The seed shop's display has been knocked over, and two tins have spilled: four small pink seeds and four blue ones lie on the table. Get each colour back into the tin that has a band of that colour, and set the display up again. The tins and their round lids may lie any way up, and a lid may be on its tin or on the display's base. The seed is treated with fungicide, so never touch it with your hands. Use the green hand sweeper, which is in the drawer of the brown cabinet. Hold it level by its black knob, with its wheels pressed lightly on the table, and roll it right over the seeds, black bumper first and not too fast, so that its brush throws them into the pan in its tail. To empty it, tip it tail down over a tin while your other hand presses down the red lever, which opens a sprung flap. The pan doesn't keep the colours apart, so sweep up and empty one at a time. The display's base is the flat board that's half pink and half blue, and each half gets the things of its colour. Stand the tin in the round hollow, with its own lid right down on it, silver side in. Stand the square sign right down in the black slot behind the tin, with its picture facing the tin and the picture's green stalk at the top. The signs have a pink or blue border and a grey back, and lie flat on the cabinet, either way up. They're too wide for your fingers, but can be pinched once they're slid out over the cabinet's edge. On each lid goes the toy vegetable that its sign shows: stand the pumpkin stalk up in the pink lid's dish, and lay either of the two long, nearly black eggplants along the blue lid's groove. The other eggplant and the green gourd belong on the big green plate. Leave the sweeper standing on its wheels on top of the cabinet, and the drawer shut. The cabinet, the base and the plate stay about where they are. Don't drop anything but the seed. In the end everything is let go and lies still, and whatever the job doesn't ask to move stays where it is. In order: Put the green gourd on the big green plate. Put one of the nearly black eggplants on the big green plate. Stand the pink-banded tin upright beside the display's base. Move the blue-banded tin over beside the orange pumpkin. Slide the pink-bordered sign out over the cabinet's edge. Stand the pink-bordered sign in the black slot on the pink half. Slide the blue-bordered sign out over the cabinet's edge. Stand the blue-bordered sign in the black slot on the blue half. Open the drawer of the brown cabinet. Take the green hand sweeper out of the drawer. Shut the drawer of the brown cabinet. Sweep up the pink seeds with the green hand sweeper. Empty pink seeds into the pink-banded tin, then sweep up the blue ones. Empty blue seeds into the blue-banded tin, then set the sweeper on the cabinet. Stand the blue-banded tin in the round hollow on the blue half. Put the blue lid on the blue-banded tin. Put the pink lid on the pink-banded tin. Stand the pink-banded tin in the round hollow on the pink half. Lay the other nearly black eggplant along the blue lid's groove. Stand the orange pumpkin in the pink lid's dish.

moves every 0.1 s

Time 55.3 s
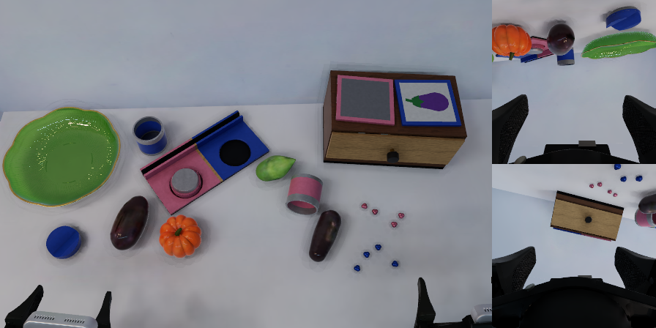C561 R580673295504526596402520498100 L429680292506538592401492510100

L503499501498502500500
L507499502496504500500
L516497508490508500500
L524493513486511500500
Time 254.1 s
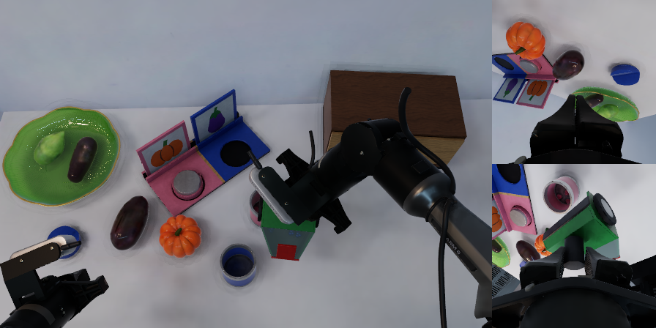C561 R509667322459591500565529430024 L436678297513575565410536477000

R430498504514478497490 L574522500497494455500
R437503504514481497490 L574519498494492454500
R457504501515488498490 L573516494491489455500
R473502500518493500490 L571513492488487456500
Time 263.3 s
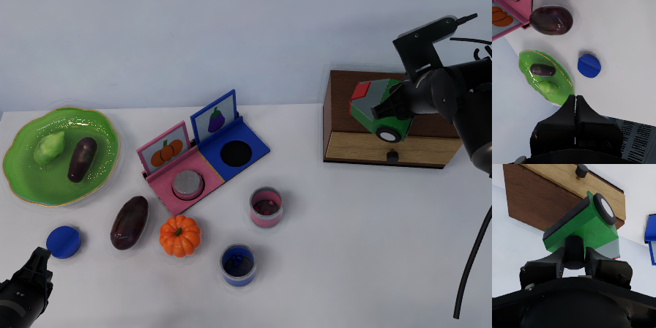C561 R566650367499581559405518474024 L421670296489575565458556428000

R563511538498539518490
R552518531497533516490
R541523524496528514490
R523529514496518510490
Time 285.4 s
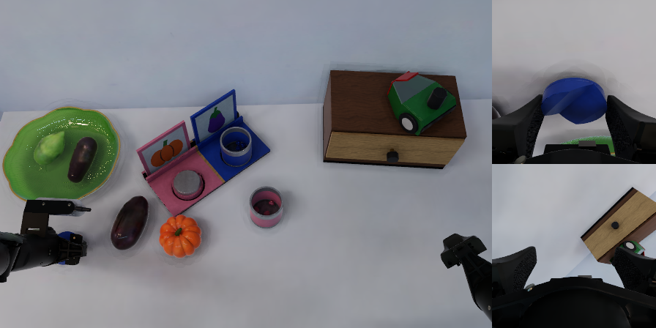C561 R584669297510573567437452561098 L407712320507592538400504508064

L491468511505498503490
L489469514506497503490
L489472515506497503490
L489478515506498503490
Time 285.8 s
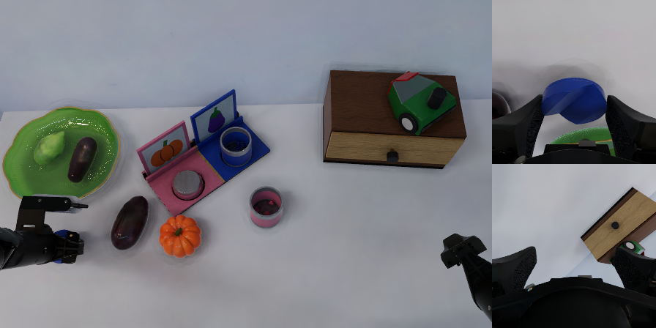C561 R584669297510573567437452561098 L408708320507593537400504508064

L489481515507498503490
L489483515507498503490
L489483515507498503490
L490483515507497503490
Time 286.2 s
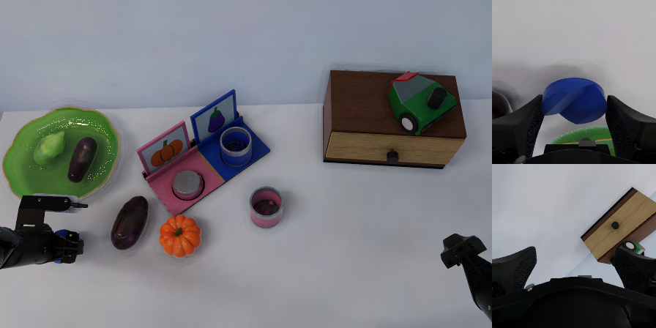C561 R584669297510573567437452561098 L408707320507593537400504508064

L490483516507498503490
L496482514506497500490
L504483511503497496490
L520476510499495489490
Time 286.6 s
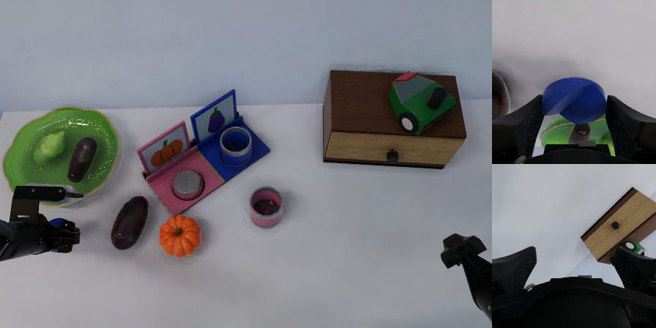C561 R584669297510573567437452561098 L407702324507591542400505506064

L534468511496494483490
L549464514492496482490
L560464517489497482490
L567470518486499486490
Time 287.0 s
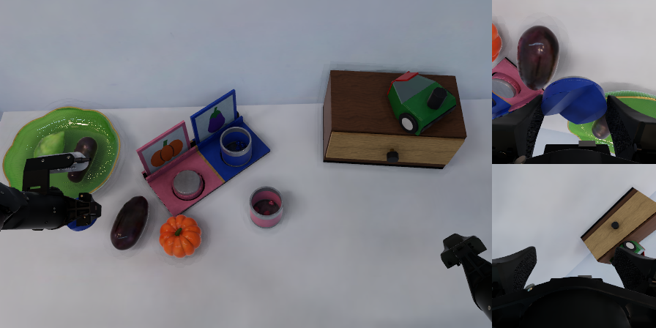C561 R584669297510573567437452561098 L424690331523591536403524501064

L570477518484501489490
L571487519484501494490
L570492521485501497490
L569496525489500501490
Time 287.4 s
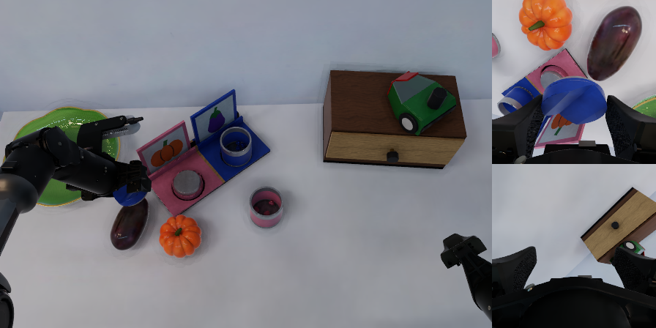C561 R584669297510573567437452561098 L448684339531593521405532500064

L567499529492499503490
L565501534498498505490
L563502538502497506490
L560504543507496507490
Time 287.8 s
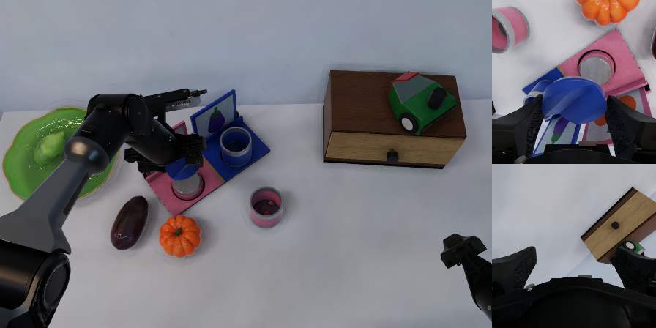C561 R584669297510573567437452561098 L470684351526595519404526499064

L558505546510495508490
L551509547514496511490
L544512548516496513490
L530517541515498514490
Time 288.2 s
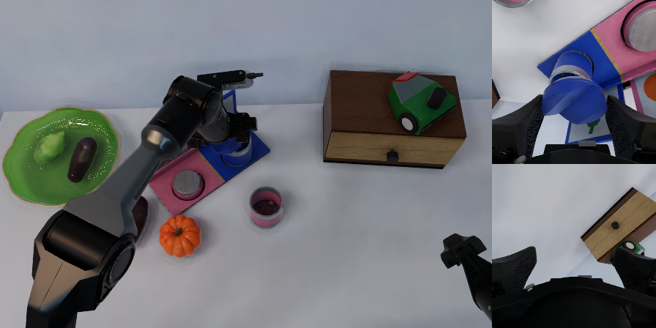C561 R584669297510573567437452561098 L488687367513593534401514500064

L518520534514499515490
L507518521509500511490
L501514513505499506490
L499507507503499502490
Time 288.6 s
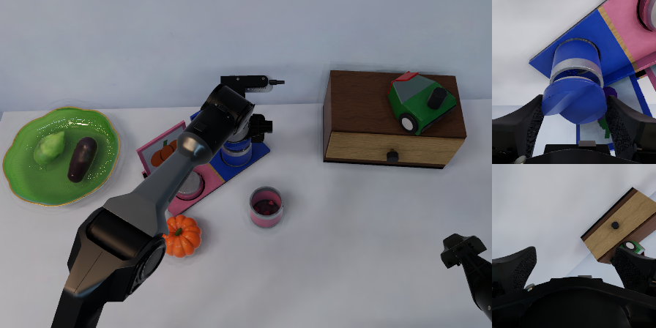C561 R584669297510573567437452561098 L491694373502592540400502501064

L500501506
L501499505
L502499505
L502499504
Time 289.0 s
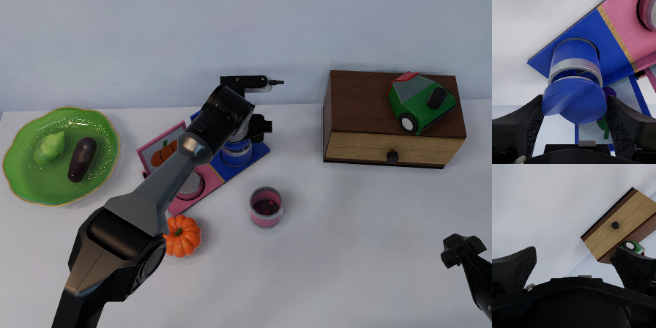C561 R584669297510573567437452561098 L490694374502591541400502500064

L502499504
L501499504
L501500502
hold
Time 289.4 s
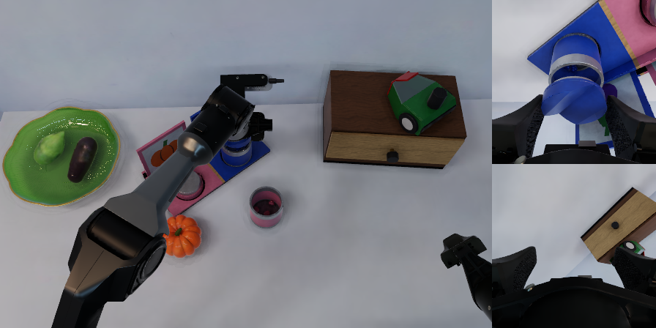C561 R584669297510573567437452561098 L491694375502590543400502500064

hold
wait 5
L499503500
L498505501
L498507501
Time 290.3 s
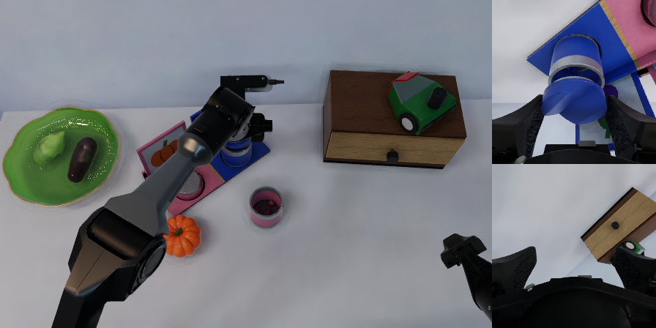C561 R584669297510573567437452561098 L491695375503590543400502501064

L498507501
L498505501
L498503501
L498502501
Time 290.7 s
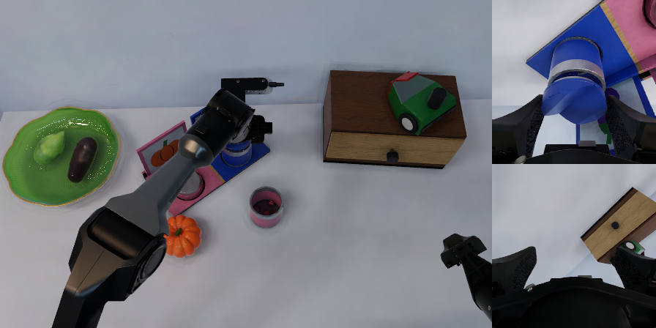C561 R584669297510573567437452561098 L491696375503590543400503501064

L498503501
L498505500
L497507500
L498507501
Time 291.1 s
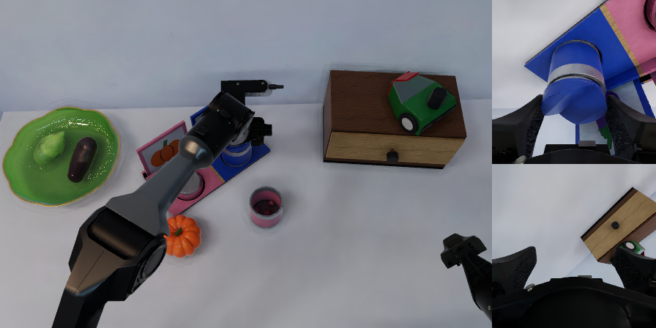C561 R584669297510573567437452561098 L491698375503590543400502501064

L498506501
L498506501
L498507500
L497507499
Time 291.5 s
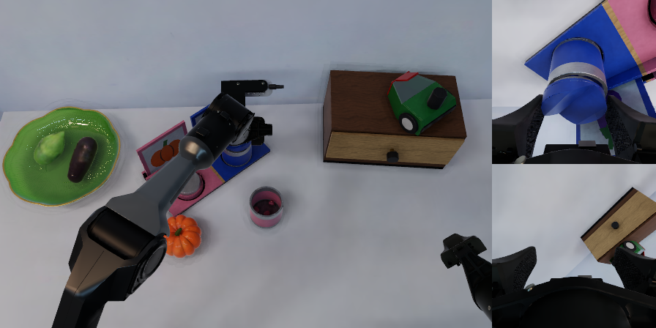C561 R584669297510573567437452561098 L491698375503590544400503501064

L497507499
L497507498
L497507498
L497507498
L497507498
L497506498
L497506498
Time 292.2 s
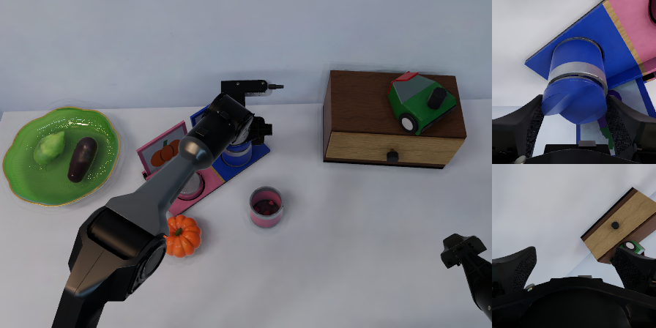C561 R584669297510573567437452561098 L491698375503590544400503501064

L497506498
L498505498
L498505499
L498505498
L498505498
L498504499
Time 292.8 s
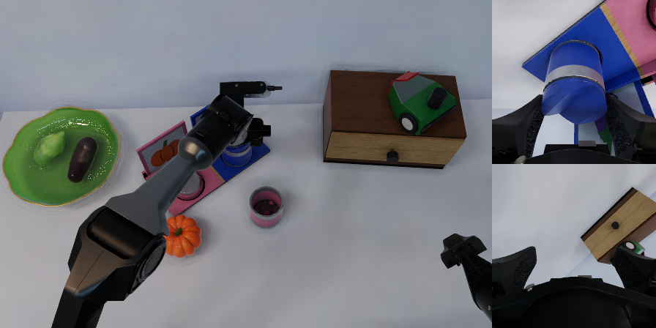C561 R584669297510573567437452561098 L490699375503590544400503501064

hold
L502498499
L502499499
L502498500
L502498500
L502498500
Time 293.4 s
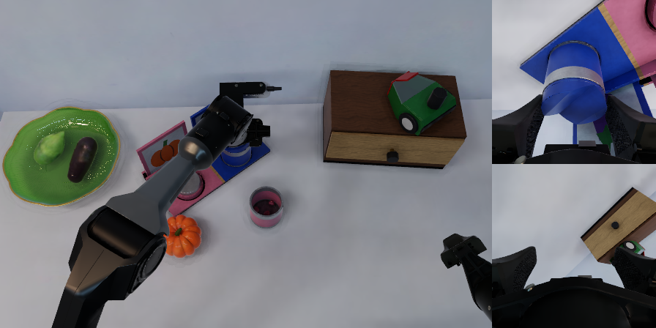C561 R584669297510573567437452561098 L490700375502590543400502501064

hold
hold
hold
L501499500500500501534
L500499500500500501534
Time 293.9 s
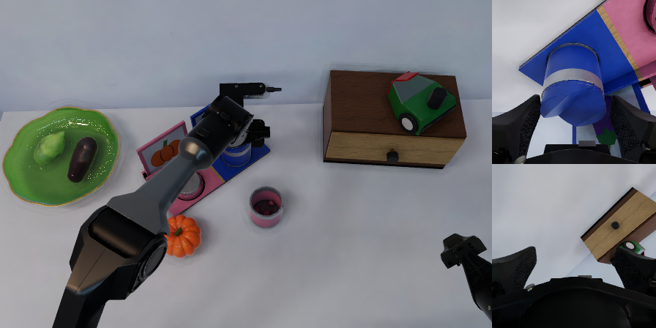C561 R584669297510573567437452561098 L489701375501591542400501500082

L500497501501500500523
L502492503503501499505
L502491503503501499500
L502492503503501499500
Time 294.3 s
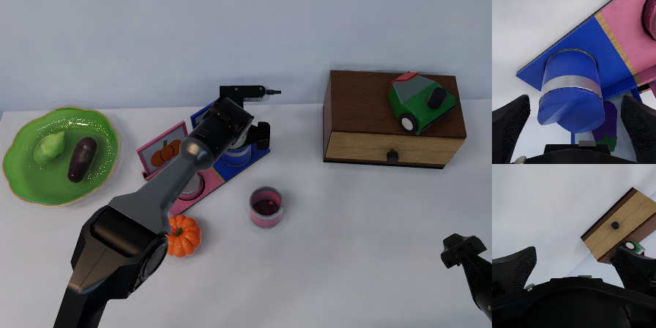C561 R584669297510573567437452561098 L489702374501591541400501500096

L502493502
L501495502
L500497501
hold
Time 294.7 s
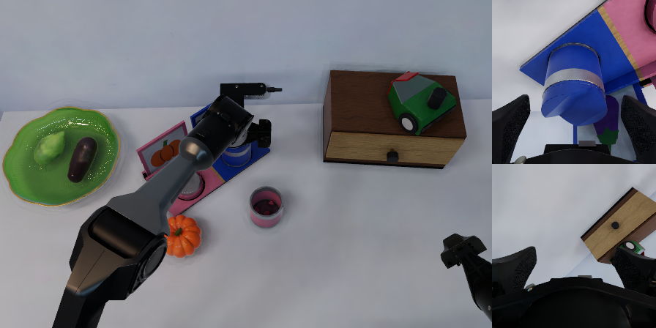C561 R584669297510573567437452561098 L490700375502590543400502501096

hold
L500494499
L500488498
L500478496
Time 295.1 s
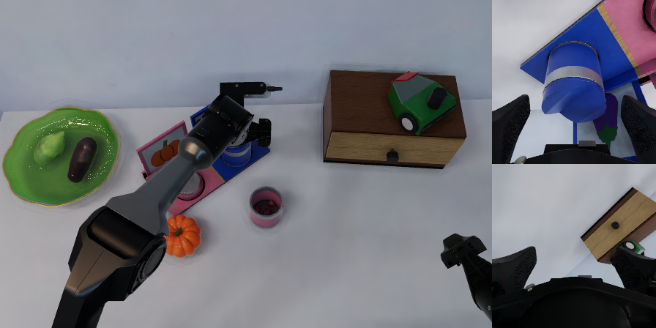C561 R584669297510573567437452561098 L490698375502590543400501501096

L500471494499499500500
L499463494
L499459495
L495468490498497496500
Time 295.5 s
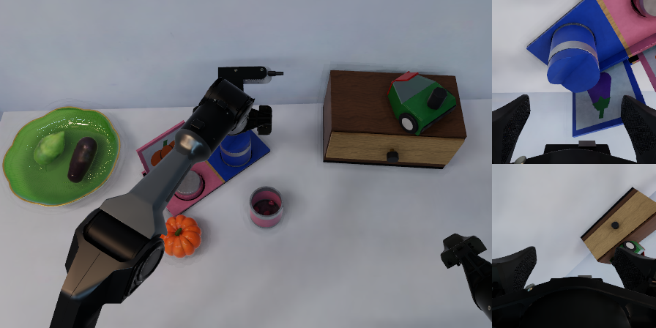C561 R584669297510573567437452561098 L490686374501590544400501500096

L491479485497494492500
L480496473494490490500
L469508465492485488500
L459521465493487492500
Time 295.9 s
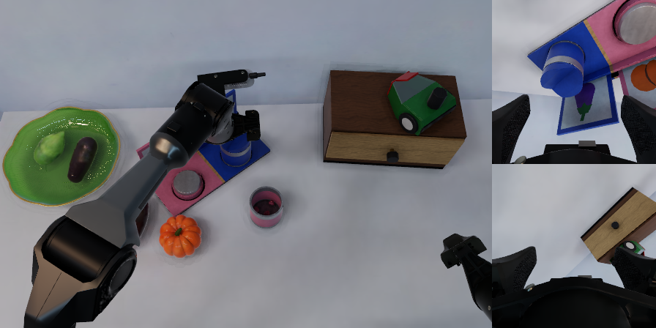C561 R584669297510573567437452561098 L483684364505592539401510490096

L455528468496491495500
L458537478500498501496
L461543487502503505500
L472542495504506507500
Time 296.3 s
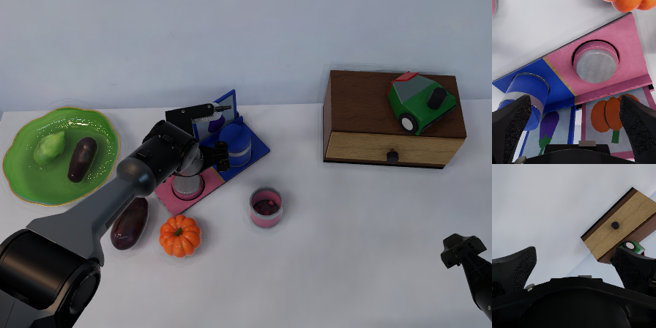C561 R584669297510573567437452561098 L470696354503593538401508487093

L479538501505508508500
L487527504505508506500
L492520504504506504500
L494514502501503502500
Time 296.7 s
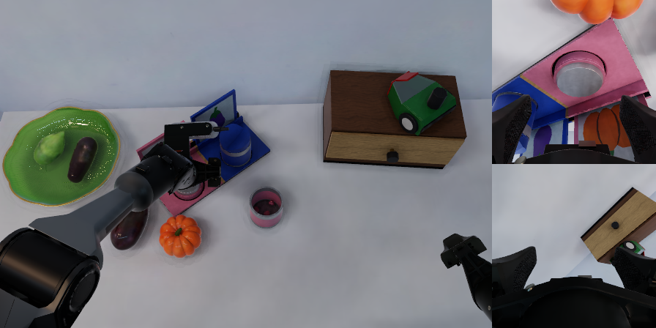C561 R584669297510573567437452561098 L466703355501590543400503497093

L495510501
L496508501
L496508500
L496508500
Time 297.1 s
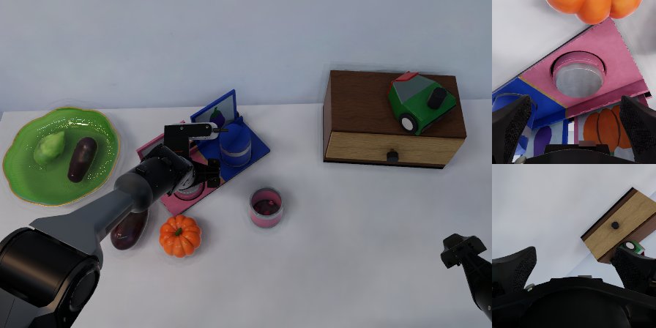C561 R584669297510573567437452561098 L466704355501590544400502498093

L496508500
L497507500
L499504500
hold
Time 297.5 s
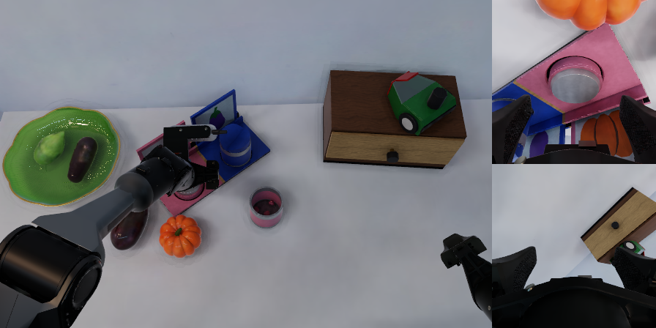C561 R584669297510573567437452561098 L465706355500591542400502497093

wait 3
L500504500
L500508500
L500516500
L499522500
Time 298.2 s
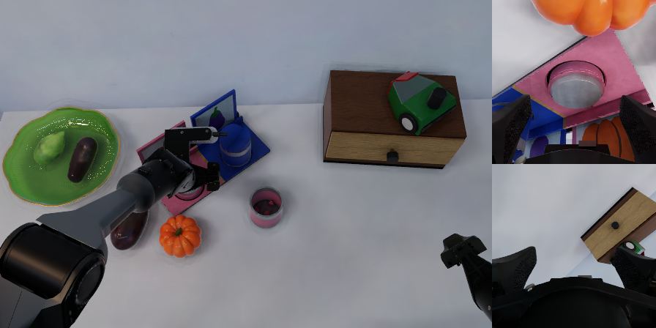C561 R584669297510573567437452561098 L465709355501591542400502498093

L499519499
L499515499
L499507499
L500503500
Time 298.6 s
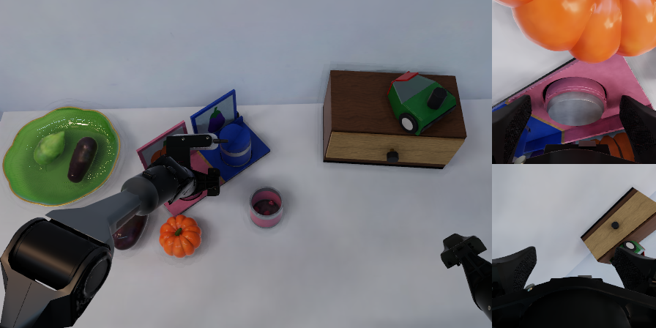C561 R584669297510573567437452561098 L465713355501591542400502498093

L500501500500499500460
L500501499500499500460
L500500499500499500470
L500500499500500500485
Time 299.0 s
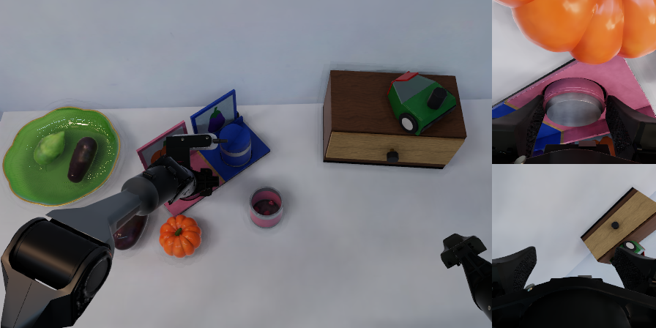C561 R584669297510573567437452561098 L465714355501591542400502497064

L500500499500500500485
L500500499500500500485
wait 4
R497500504500496498500 L500497499
R494501508500492496500 L500494499
R486502519502483490500 L500491499
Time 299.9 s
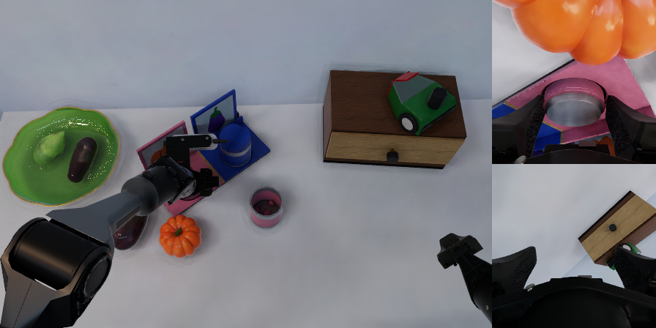C561 R582669298508573568433453557098 L465714355500591542400502497064

R479503529504475485500 L500487499
R471504537506469480500 L500476500
R466505542508465478500 L501467501
R462504543510464476500 L505461501507500495490
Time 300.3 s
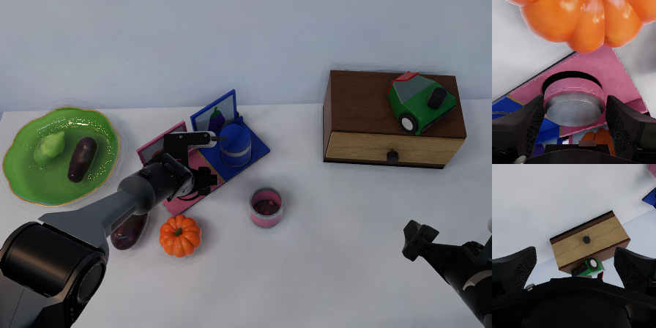C561 R573670310497567574409468527098 L464709354500591541400502497064

R460504542512463475500 L508460501512501491490
R457503540514463475500 L518457499520505483490
R455503539515462476500 L526455499526509478490
R451503538515462477495 L536453501529515474490
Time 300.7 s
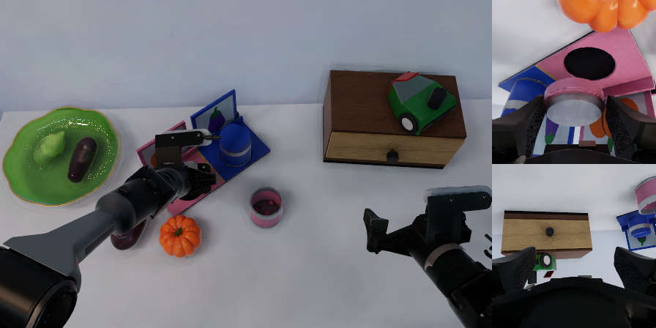C561 R559671323483559579402494483097 L469698352517580558402518504064

R449503538516461479495 L542452504529519472490
R447501538518461481500 L547453506526522470490
R445498539519460484500 L548455506523524469490
R444497538520459488500 L546459505518524469490
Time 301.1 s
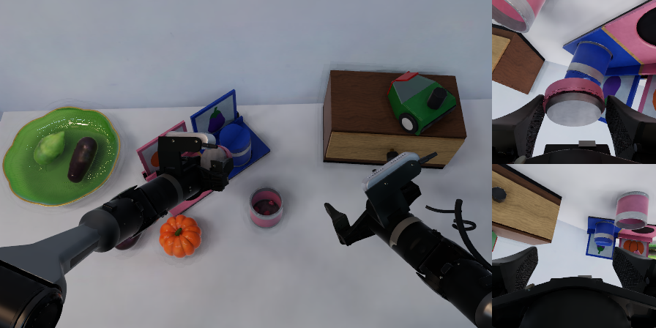C561 R541673336459551576420520443094 L485686354554550568416542535064

R443498536520458491500 L542467504513523469490
R444499533521458494500 L533477503507519473490
R445499531522458497500 L527480505505515477490
R449498528522461501500 L518483505503510483490
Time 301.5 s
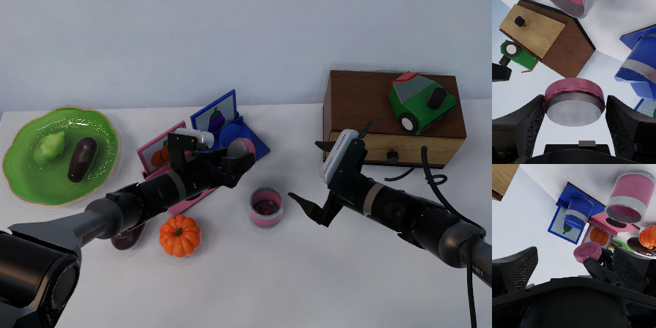C561 R521674346429539558456540420094 L496681355578528557440560553064

R453498525521462504500 L512485505503506488490
R462498519518468505500 L506487505503503493490
R470498514516474506500 L503489506503501496490
R481498509511482505500 L501490506503500497490
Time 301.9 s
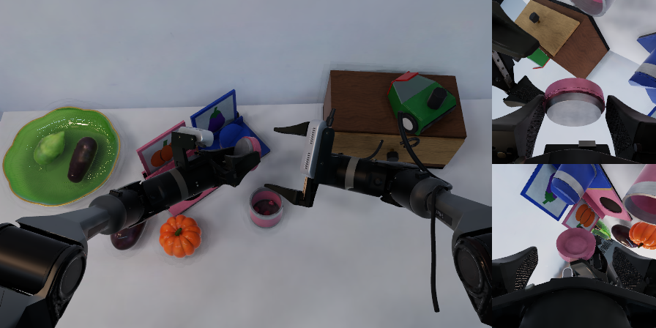C561 R507674352410526535484555418094 L499680355581522554446564555064

R489498507508488504500 L500491506503500497490
R496498505504494503500 L500491506503500498490
R499498504502498502500 L500491506503500498490
R501499503 L500492505
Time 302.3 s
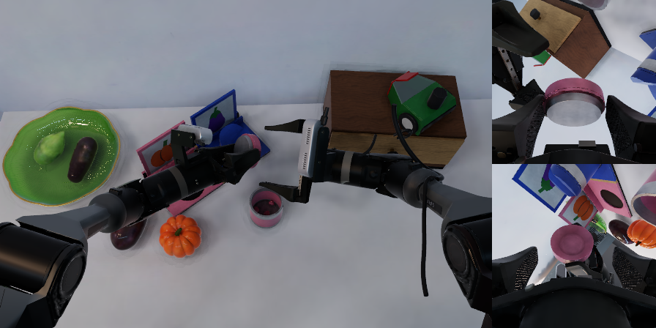C561 R505674352407522529489558419094 L499679356582520554447563556064

R502499503 L500495503
R502499503 L500498501
R502499503
R502499503
